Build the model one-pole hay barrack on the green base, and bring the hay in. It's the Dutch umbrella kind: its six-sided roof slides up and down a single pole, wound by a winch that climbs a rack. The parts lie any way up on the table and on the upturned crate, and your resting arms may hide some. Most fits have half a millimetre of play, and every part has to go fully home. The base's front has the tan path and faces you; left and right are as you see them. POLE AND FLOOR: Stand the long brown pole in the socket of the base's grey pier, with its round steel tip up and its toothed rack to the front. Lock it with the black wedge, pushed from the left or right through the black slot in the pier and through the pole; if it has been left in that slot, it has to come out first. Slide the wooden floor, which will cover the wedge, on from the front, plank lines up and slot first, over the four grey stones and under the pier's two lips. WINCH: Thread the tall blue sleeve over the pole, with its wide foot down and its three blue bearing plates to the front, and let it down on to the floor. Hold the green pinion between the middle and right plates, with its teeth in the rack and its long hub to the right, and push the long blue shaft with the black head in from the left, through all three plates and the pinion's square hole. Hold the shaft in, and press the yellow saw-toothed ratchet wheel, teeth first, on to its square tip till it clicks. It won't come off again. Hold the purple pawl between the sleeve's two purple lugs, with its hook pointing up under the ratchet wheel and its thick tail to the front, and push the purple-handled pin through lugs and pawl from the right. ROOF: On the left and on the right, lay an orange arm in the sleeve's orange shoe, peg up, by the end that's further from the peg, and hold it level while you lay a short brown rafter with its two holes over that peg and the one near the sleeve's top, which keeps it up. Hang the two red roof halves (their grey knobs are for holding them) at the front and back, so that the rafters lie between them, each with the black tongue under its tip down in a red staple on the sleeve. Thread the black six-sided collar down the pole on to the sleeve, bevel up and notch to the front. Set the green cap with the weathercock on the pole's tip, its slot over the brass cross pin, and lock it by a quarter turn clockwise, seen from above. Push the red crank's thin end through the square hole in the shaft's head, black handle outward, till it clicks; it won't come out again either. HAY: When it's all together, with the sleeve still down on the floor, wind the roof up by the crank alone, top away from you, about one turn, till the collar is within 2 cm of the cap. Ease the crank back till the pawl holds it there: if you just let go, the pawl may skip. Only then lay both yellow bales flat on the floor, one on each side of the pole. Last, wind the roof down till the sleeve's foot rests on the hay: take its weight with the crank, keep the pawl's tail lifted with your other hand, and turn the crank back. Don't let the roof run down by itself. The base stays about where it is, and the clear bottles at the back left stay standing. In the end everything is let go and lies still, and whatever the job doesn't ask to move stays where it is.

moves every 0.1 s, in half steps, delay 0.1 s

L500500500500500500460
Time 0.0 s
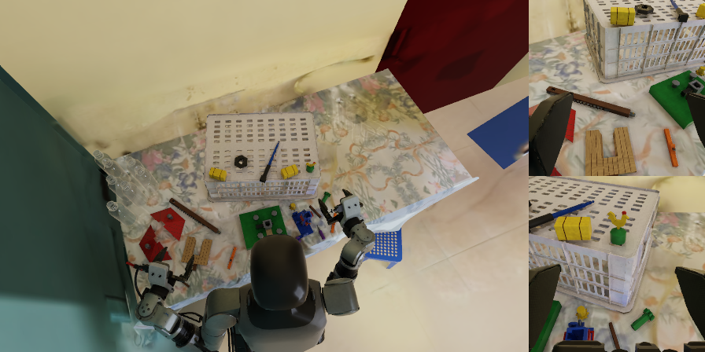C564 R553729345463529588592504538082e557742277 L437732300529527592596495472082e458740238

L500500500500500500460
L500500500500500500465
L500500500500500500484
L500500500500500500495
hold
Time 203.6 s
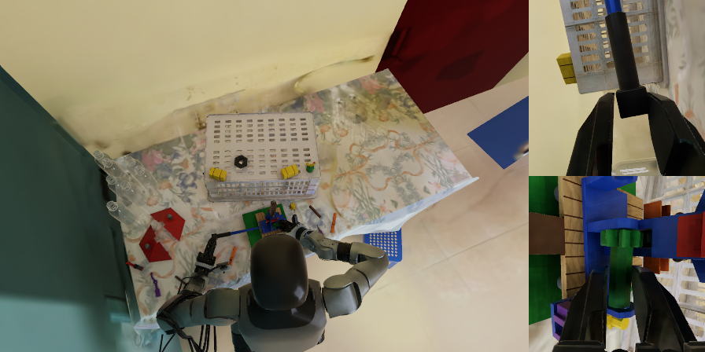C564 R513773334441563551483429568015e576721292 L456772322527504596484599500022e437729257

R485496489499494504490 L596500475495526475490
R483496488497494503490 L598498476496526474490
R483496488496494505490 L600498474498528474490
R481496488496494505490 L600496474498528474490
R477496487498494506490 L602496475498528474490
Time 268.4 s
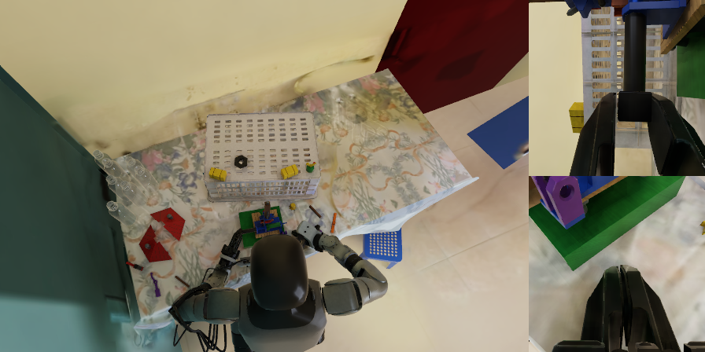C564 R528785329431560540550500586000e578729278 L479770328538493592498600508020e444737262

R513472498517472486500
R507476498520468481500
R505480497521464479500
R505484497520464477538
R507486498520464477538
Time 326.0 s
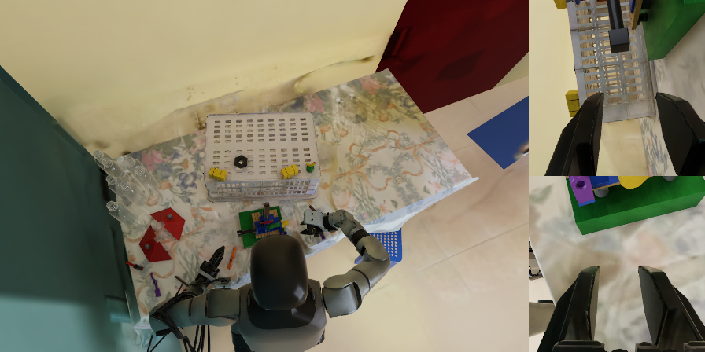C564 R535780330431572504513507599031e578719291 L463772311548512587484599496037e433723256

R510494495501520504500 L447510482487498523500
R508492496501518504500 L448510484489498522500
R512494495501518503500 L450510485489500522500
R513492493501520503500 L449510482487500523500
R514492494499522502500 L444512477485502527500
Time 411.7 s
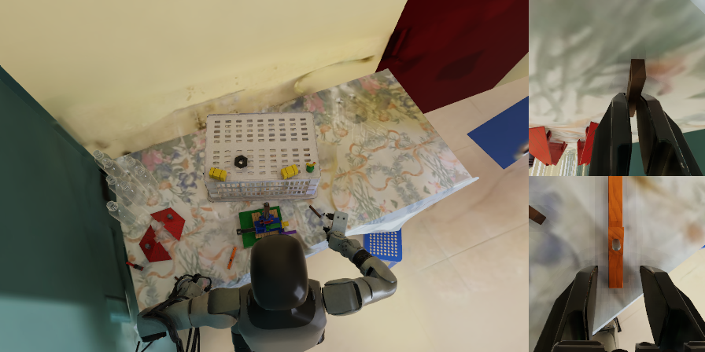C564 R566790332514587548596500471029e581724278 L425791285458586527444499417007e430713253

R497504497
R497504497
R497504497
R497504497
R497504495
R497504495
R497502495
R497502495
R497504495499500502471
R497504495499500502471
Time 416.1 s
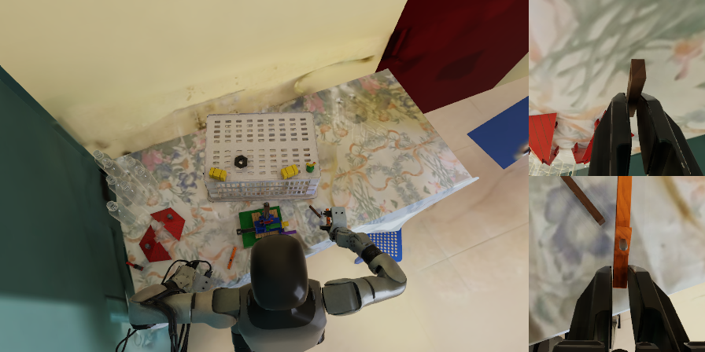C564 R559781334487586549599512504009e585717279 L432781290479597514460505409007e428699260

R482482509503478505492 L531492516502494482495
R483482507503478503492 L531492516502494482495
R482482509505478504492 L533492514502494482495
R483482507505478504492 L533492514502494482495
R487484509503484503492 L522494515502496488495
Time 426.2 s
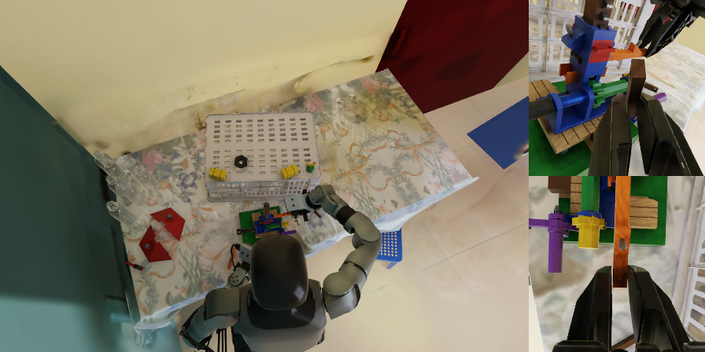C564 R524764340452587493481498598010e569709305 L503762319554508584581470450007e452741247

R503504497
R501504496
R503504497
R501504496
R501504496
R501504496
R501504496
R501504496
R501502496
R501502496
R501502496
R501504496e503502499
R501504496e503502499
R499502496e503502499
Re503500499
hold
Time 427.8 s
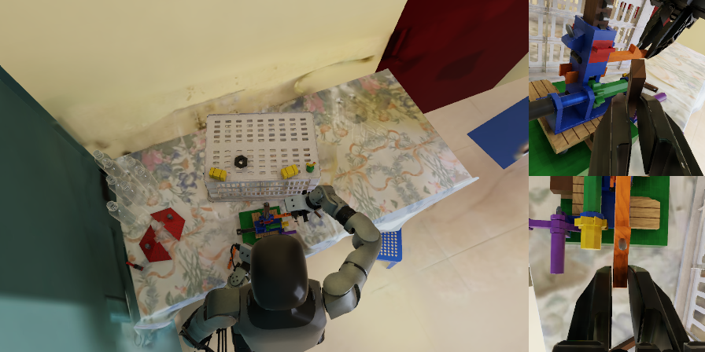C564 R524765339452587492482499598010e569709305 L503762319554508584581470450007e452741247

hold
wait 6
R502502501502500501492
hold
R498504499
R494504500
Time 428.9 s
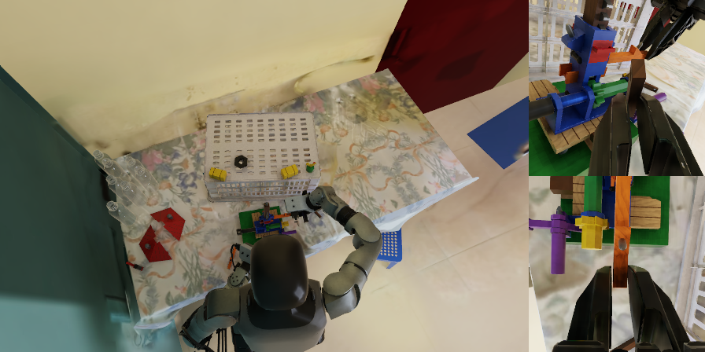C564 R524765339451587493483498598010e570710305 L503762319554508584581470450007e452741247

R492506500
R490508497
R492510500
R494510498
R494510498
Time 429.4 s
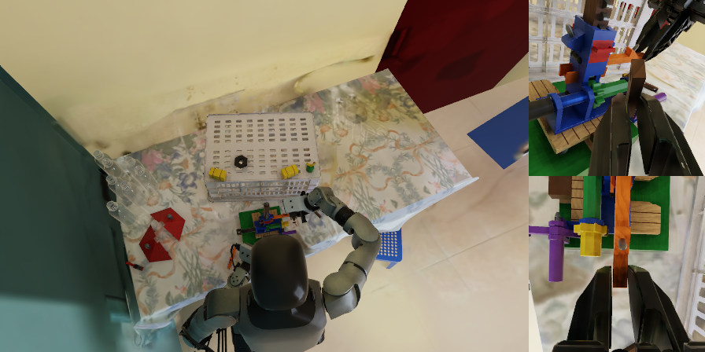C564 R522766339451587493482498598010e569710305 L503762319554508584581470450007e452741247

R494510500
R492510500
R494512500
R498508499
R500506500
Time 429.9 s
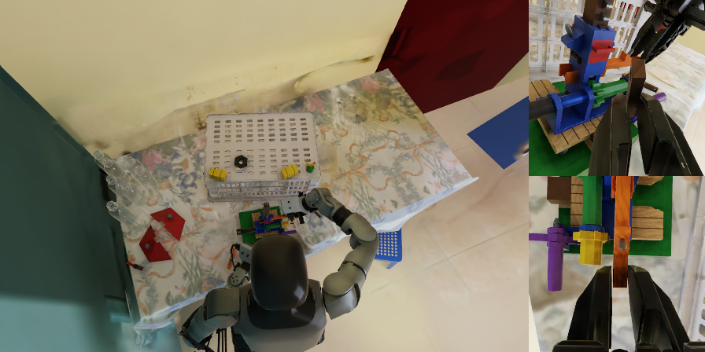C564 R521768339451587493483499598010e568711305 L503762319554508584581470450007e452740247

hold
hold
L490502493497506497494
L481502486493512496495
L476500484492512493495
L475492486491508489494
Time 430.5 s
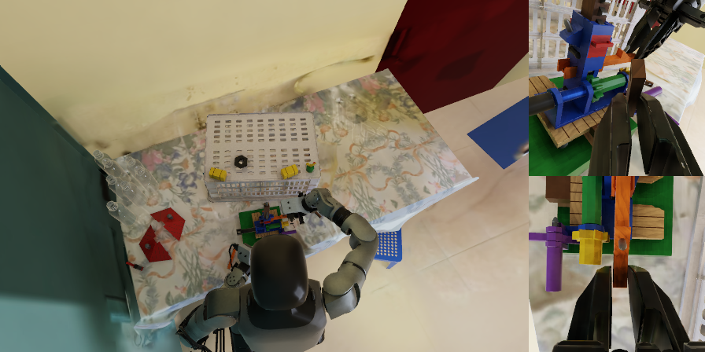C564 R521768339451587493483498598010e568711305 L502763317560509580577468446007e449738247

L473490485488508486495
L471486485488510486495
L471486487488510486495
L476480488484508483494
L478474491479506479495
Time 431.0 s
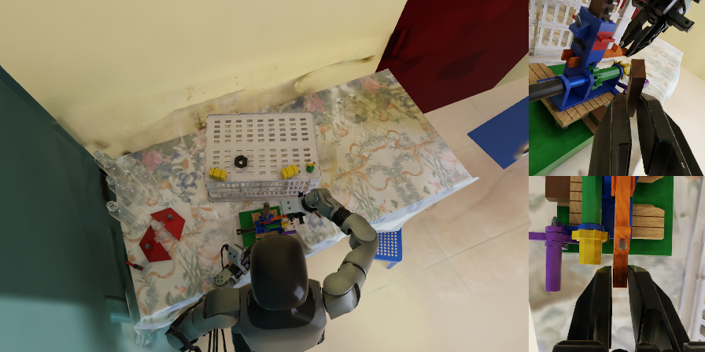C564 R521768339451587493482498598010e568711305 L497760313567510573569455443007e443733246

L483474493479506479495
L492476498476502476494
L499476502471498472495
L511482505465492472494
L520488508462490476494
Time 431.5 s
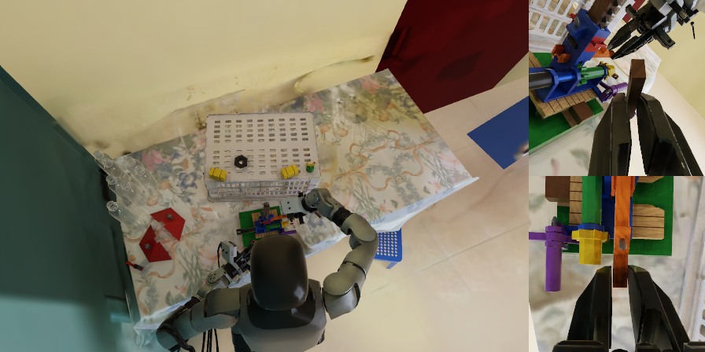C564 R521768339451587493482498598010e568711305 L496755311571512570558433453007e439729247

L515494507475492486495
L520500504480494492495
L521506507479492493495
L529506507475490492495
L524506505481492494495
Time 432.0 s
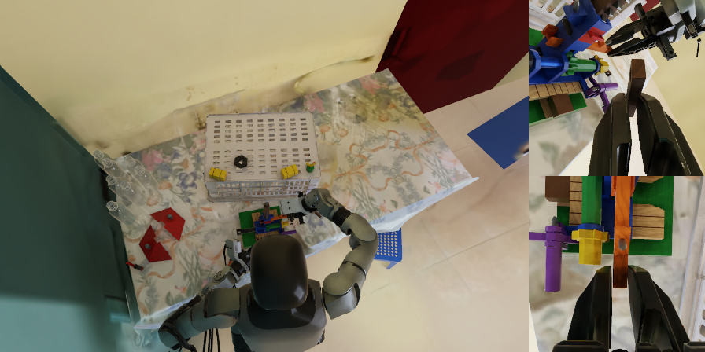C564 R521768339451587493482498598010e568711305 L501755313567519572554421471007e440731248

L523506507484494497495
L522508511485492500495
L527508513485490500495
L527508513485490500495
L527510513485492502495
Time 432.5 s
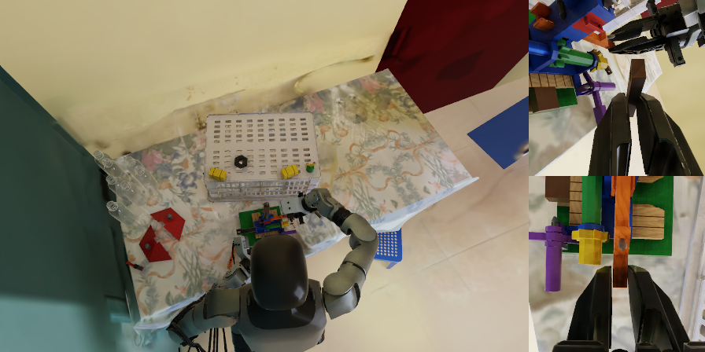C564 R521768339451587493482498598010e568711305 L508756316562526574553417484007e445736250

L519508508489494501495
L515506513493492502495
L513506519495488503495
L517506526495486503495
L515510528494486505495
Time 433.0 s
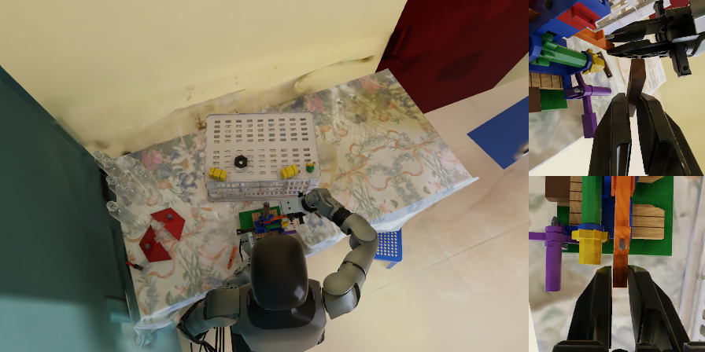C564 R521768339451587493482498598010e568711305 L512756319557530576554416493007e452742252

L515510528494486505494
L512510523494488505495
L509508524497486503495
L506504527499486502495
L506504529501484503494
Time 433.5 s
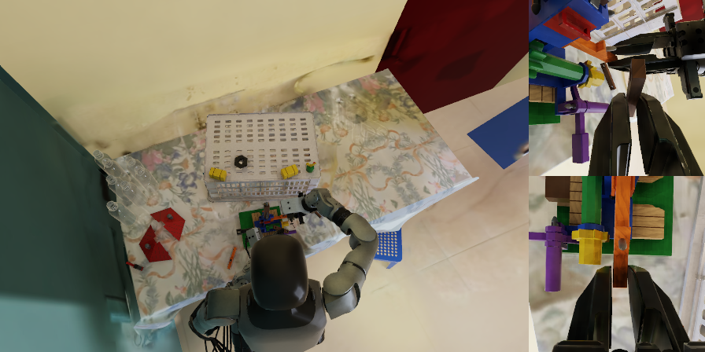C564 R521768339451587493482498598010e568711305 L516757325549533581555417501007e459746255

L504504526501486503495
L503504524501486503495
L501502523501488503495
L502502521502488501495
L500502519502490501494
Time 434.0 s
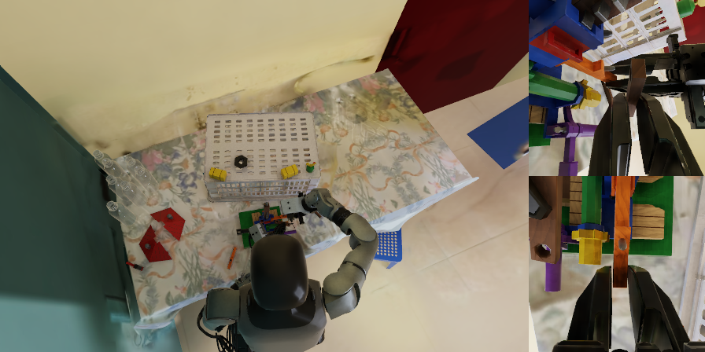C564 R521768339451587493482498598010e568711305 L517757330540532586555417506007e465748257

L499502516502490501494
L499500516504492501495
L500500515504492501495
L500498515504492501495
L501498511502494501495
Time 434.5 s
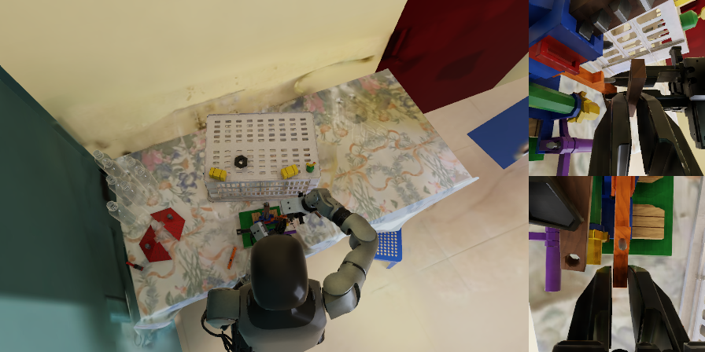C564 R521768339451587493482498598010e568711305 L517758333535531588554416508007e469748258

L501498511502496501494
L498498512504494501495
L498496514504492499494
L495496515504492499495
L495496515504492499495
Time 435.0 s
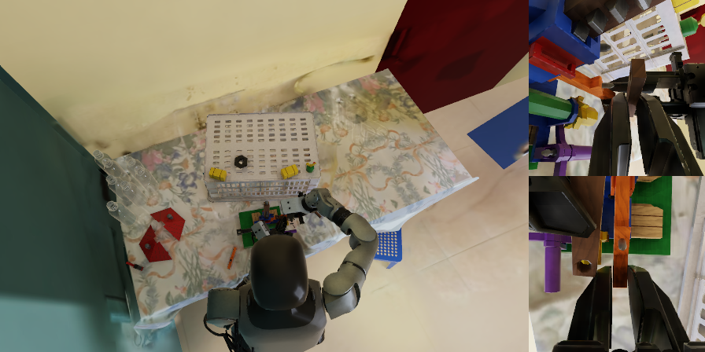C564 R521768339451587494482497598009e568711305 L517758335532531590554416509007e471748259

L495496517506492500494
L497494518506492500494
L497494518506492500494
L497494518506492500494
L497494518506494500494
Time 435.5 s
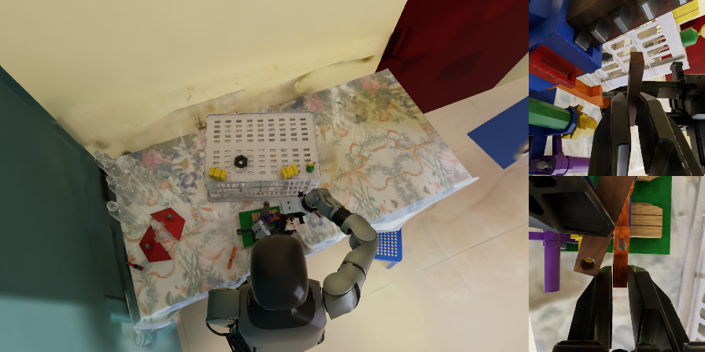C564 R521768339451587494483497598009e568711305 L517758337528528592552416510007e473749259

L498494514504496501494
L497494510
L498494508
L498492506
L498492506
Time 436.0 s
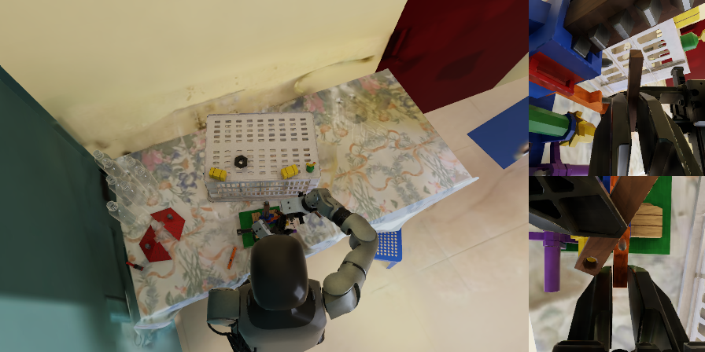C564 R521768339451587494483497598009e568711305 L516758338526528592553416511007e474749260

L498492508
L498494506
L498492506
L498492506
L498492506
L498492506
L498494506
L498494506
L498494506
L499494504
L501494504
L504498499
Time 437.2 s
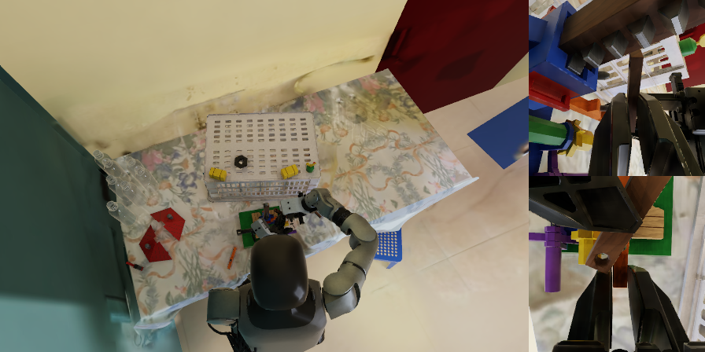C564 R521768339451587493482498598009e568711305 L516757339525527593553416510007e474749260

L504500499
hold
hold
hold
hold
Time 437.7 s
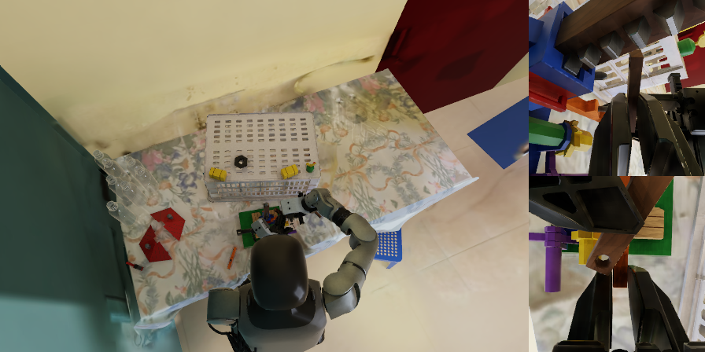C564 R521768339451587493482498598009e568711305 L516757339525527593553416510007e475749260

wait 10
L500500500502496501495
Re499500502 Le499500502
L498502499504494501495
Re500500500 L498504499e496500505
L498502499504494501495
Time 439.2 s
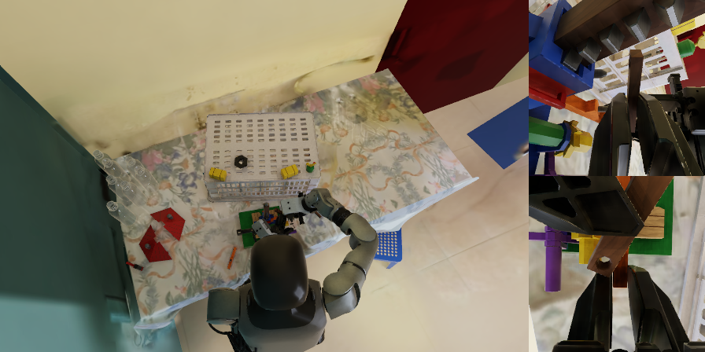C564 R521768339451587493482498598009e568711305 L516757339523526594553416510007e475749261

Re500500500 Le498500506
L498500499504494501495
Re499500502 Le496500507
L496502499502494501495
Re500500500 Le498500506
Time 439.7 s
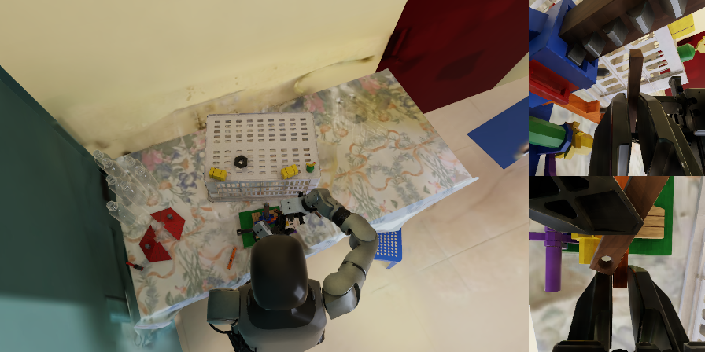C564 R521768339451587493482498598009e568711305 L516757339520523595553416509007e475749262

L498504499502494501495
Re499500502 Le500500508
L497502501504494501495
Re500500500 Le500500508
L496502499504494501495
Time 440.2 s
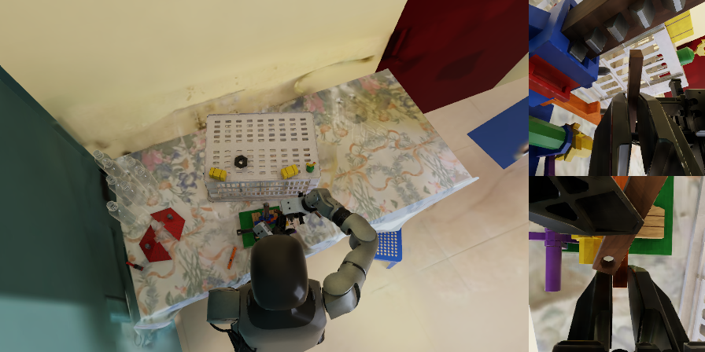C564 R521768339451587493482498598009e568711305 L516758339516522596553416510007e476748263

Re500500500 L498500499e500500508
L498502499504494501495
Re500500500 Le501500509
L498504499502492501495
Re500500500 Le501500509
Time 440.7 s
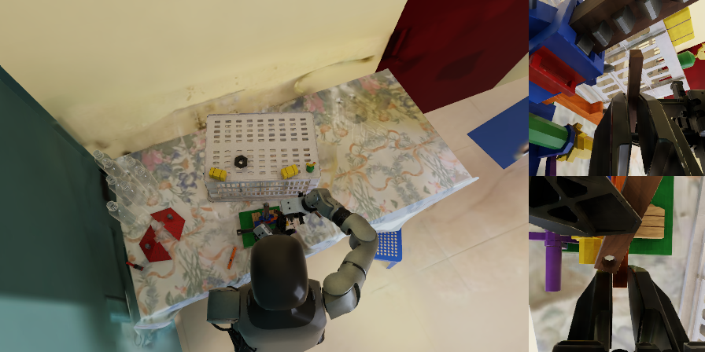C564 R521768339451587493482498598009e568711305 L516758339513519597553416510007e476748264

Re499500502 Le496500511
L498500499503496503495
Re500500500 L496504499e500500508
L496504499502494501495
Re499500502 Le500500508
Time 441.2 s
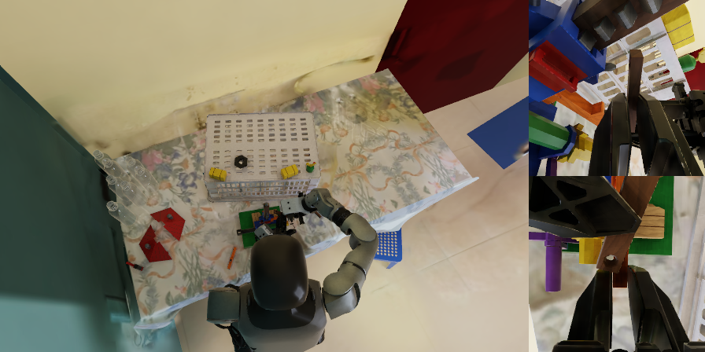C564 R521768339451587493482498598009e568711305 L515758339510518598553416510007e477748266

Re499500502 Le496498511
L497502501502496501495
Re500500500 L496506501e501498509
L496506501502494501495
Re500500500 Le504498508
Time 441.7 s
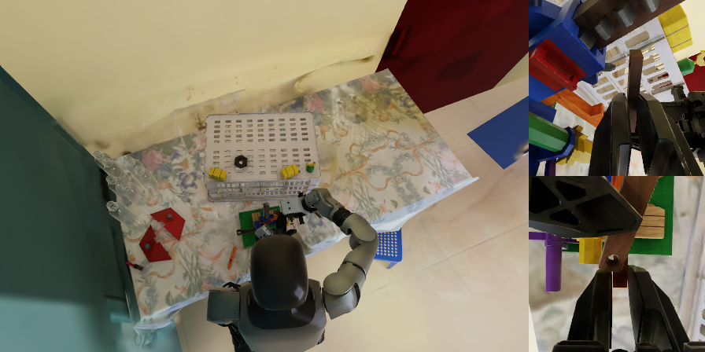C564 R521768339451587493482498598009e568711305 L515758339507516599553416510007e478748267

L496504499502494501495
Re499500502 Le503498509
L496504501501494503495
Re500500500 Le503498511
L496504501499494502495
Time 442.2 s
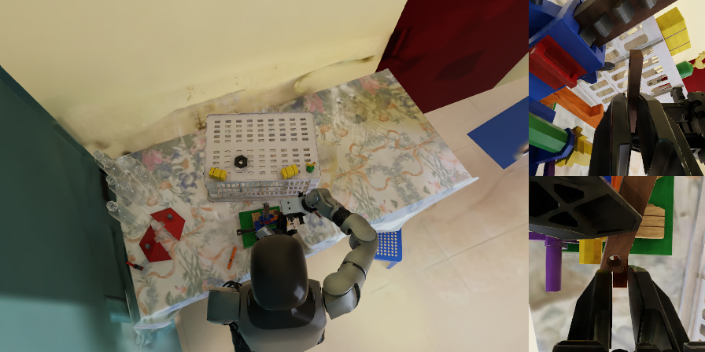C564 R521768339451587493482498598009e568711305 L515758339504514599554416510007e479748269

Re499500502 Le501498509
L496504501502496501495
L497502501504496501495
Re499500502 L496504501e503498505
L496502501
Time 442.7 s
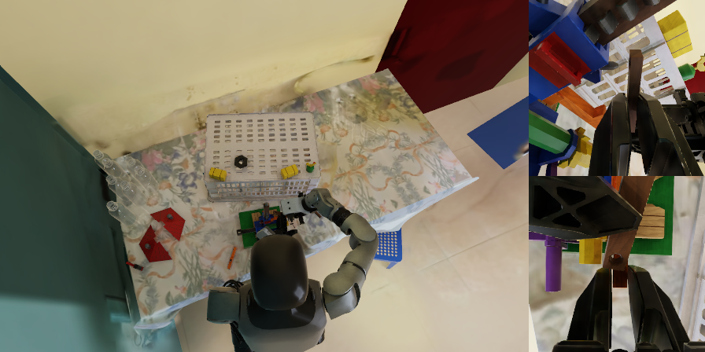C564 R521768339451587493482498598010e568711305 L515758339501512599554417510007e480747270

Re500500500 L496502501e499498510
L496506501500496500495
Re500500500 L496504501e503498509
L496504501
hold
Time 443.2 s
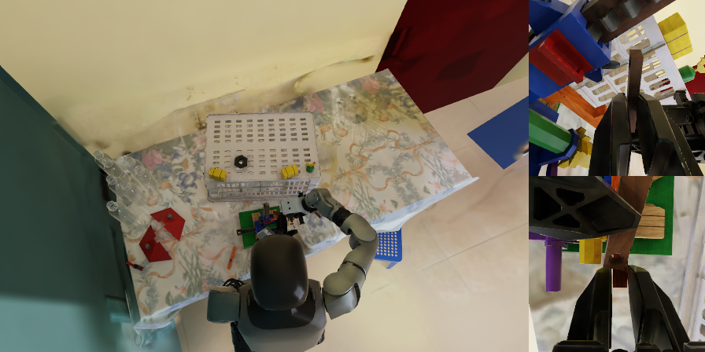C564 R521768339451587493482498598010e568711305 L515758339501511599554416509007e480747271

L496504501
L496502501
L496502501
L496502501
hold
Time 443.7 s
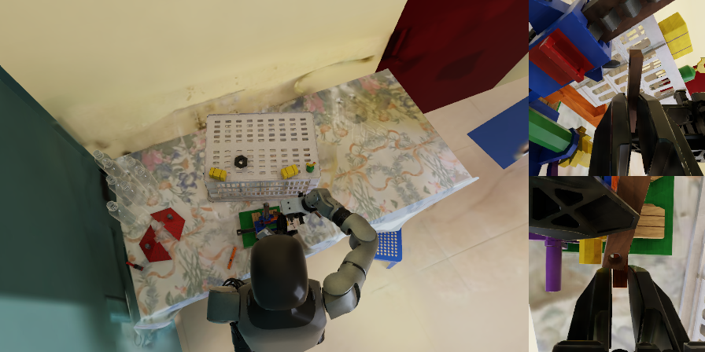C564 R521768339451587493482498598010e568711305 L514758339500512599554416510007e480747271

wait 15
L501500498499502497495
hold
L503498497497504495495
L506498495497506495495
L506500495497506495495
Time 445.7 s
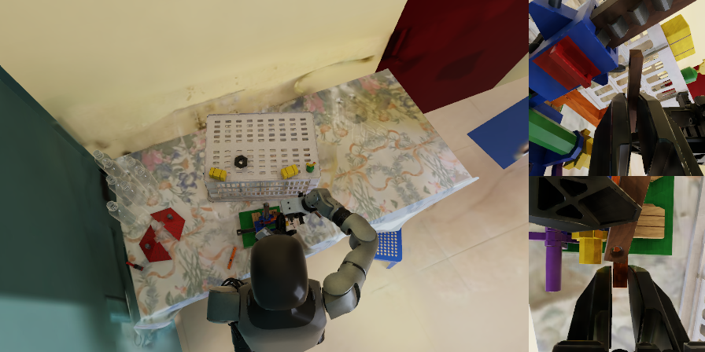C564 R521768339451587493482498598010e568711305 L514759339501513599553416510007e479747271

L506500495499506496495
L506500495499504496495
L504500495497504495495
L504500495497504495495
L504500495499504496495
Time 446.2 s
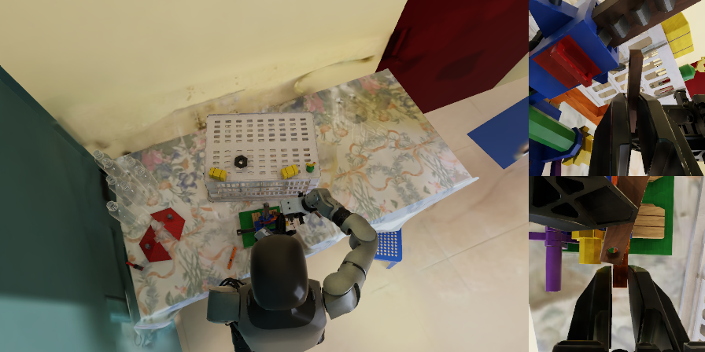C564 R521768339451587493482498598010e568711305 L514759338504514599551415510007e477747271

L504500495
L503502497
L501500496
hold
L501500496
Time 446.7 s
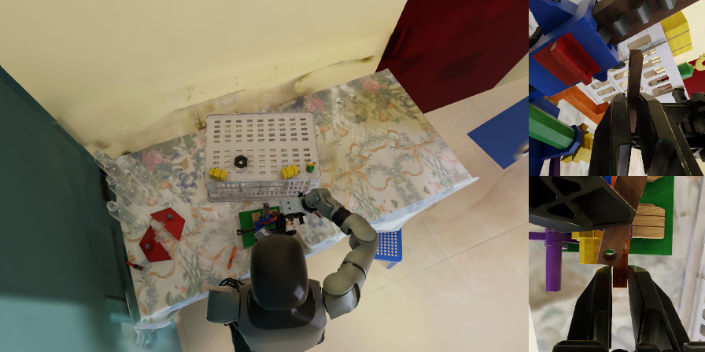C564 R521768339451587493482498598010e568711305 L515759338505514599551414509007e477747271

L503500497
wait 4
L501500496
hold
L501498498501502498495
hold
L501500498503500497495
hold
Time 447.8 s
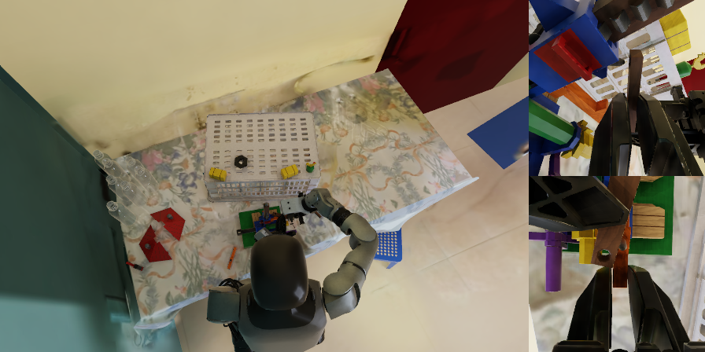C564 R521768339451587493482498598010e568711305 L515758337506513599549413508007e476747271

L498504499
L497504501499500497495
L498504499
L496504499499500496495
L496502499
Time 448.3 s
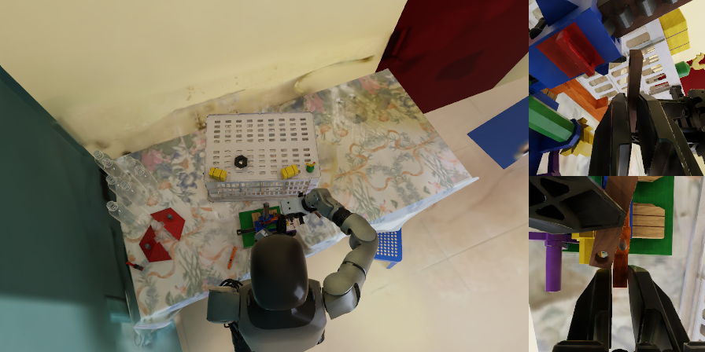C564 R521768339451587493482498598010e568711305 L515759337507512599548412508007e477748270

L497502501499500496495
L497502501
L496504501499498496495
L496502499
L496504499499498496495
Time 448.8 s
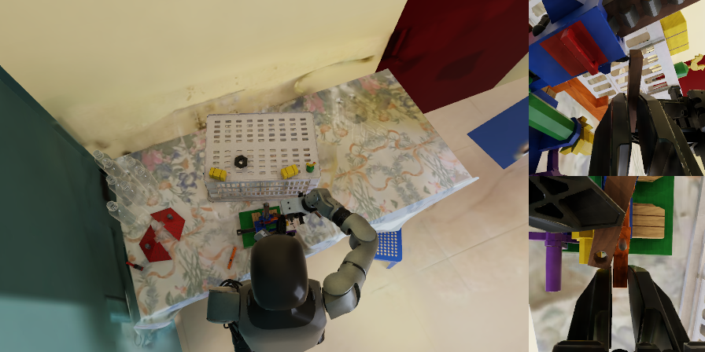C564 R521768339451587493482498598010e568711305 L515759337507512599545411508007e477748270

L497504501
L497504501499498496495
L497504501
L495504503499498496495
L493504502
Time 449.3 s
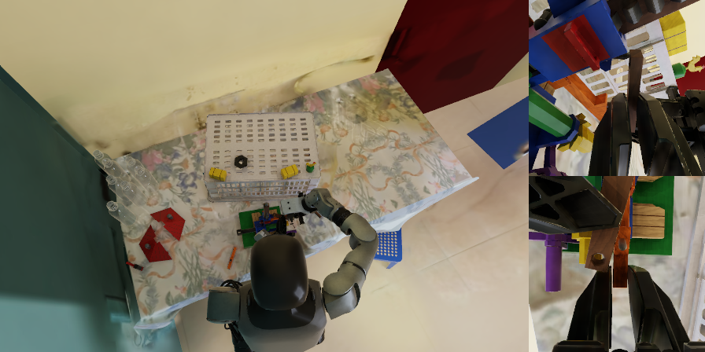C564 R521768339451587493482498598010e568711305 L515759337507511599543410507007e477748269

L493506502497498495495
L494506500
L494506500
L494506500
L494506500
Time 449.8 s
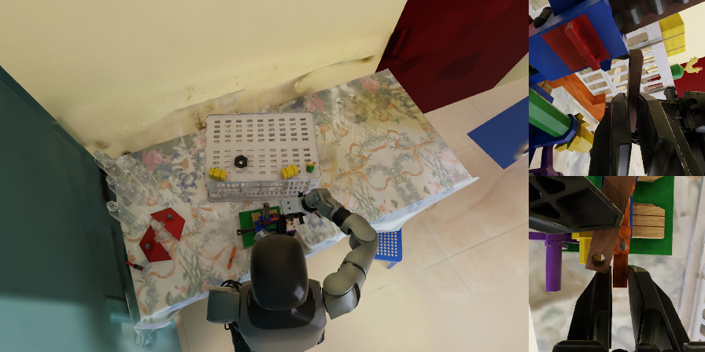C564 R521768339451587493482498598010e568711305 L515759337508511599540409507007e477748269

L494506500
L493506502
L493506502
L494506500
L494506500
L494506500
L494506500
L494506500
L494506500
L496506501
L497502503495496503495
L497498503494496505495
L498496506494496505495
L498496506
L498498506
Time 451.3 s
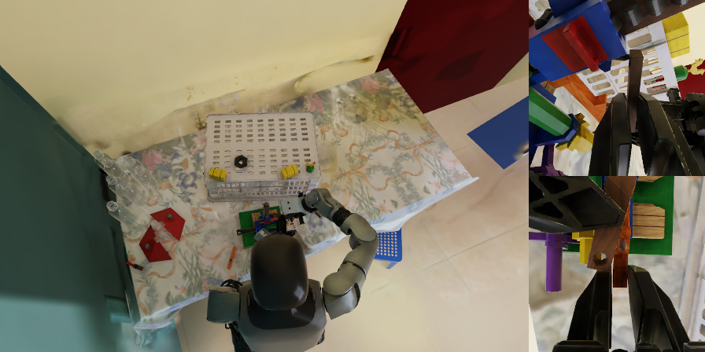C564 R521768339451587493482498598010e568711305 L514759337505515599542410512007e477748270

L501498504
L501498503
L501498503
L499500502
hold
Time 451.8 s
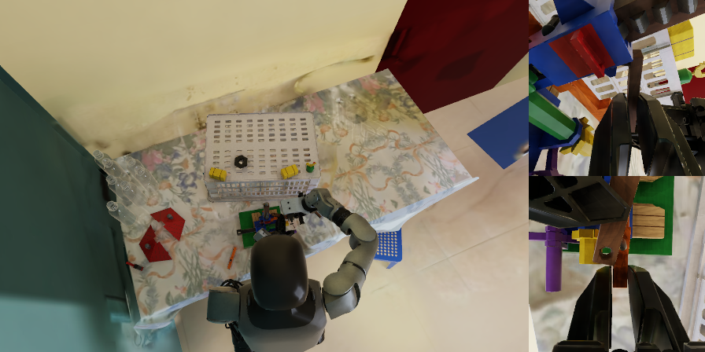C564 R521768339451587493482498598010e568711305 L514759337505515599542410512007e477748270

L499500502
L500500500
L500502500503502499495
hold
hold
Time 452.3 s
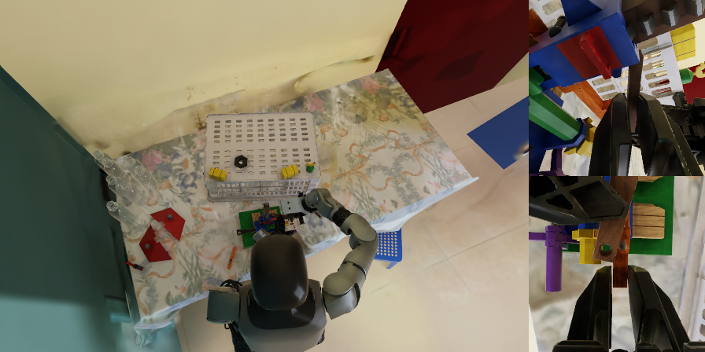C564 R521768339451587493482498598010e568711305 L514760337505515599541410512007e477748270

hold
hold
hold
hold
hold
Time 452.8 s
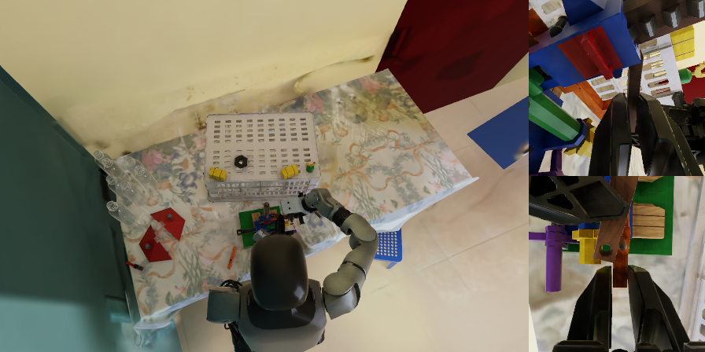C564 R521768339451587493482498598010e568711305 L514760337505514599541409511007e477748270

L502498501503500499507
L504498501504502499500
L504498501503504499500
L504498501501506498500
L503498503499510497500
L503498503497512497500
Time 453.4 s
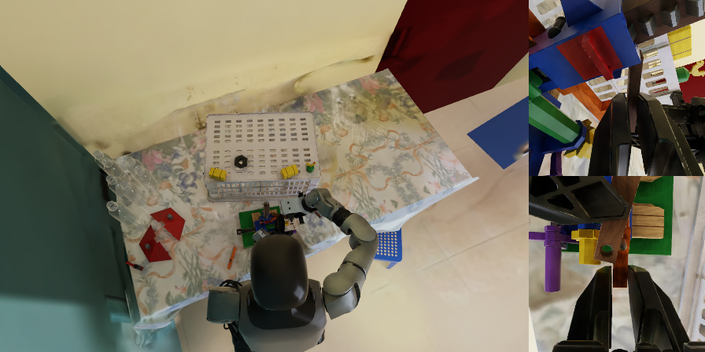C564 R521768339451587493482498598010e568711305 L514760338508513599541409508007e475748270

L505498504495514496500
L505498504495516496500
L505498504495516496500
L505498504495516496500
L505498506494516498500
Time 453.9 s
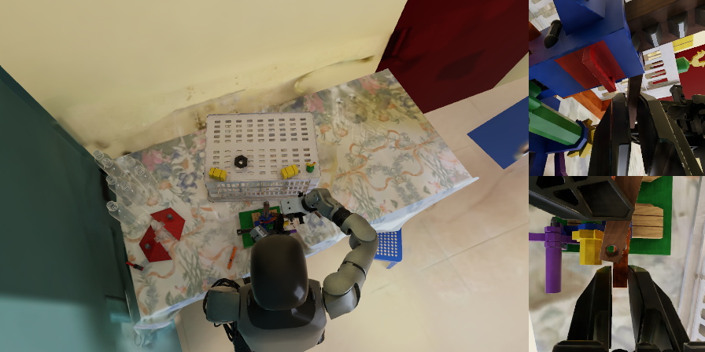C564 R521768339451587494483498598010e568711305 L514760338519516597541409506007e469747271

L505498506496516499500
L503498503496510499500
L503498503
L501496503
L501496503
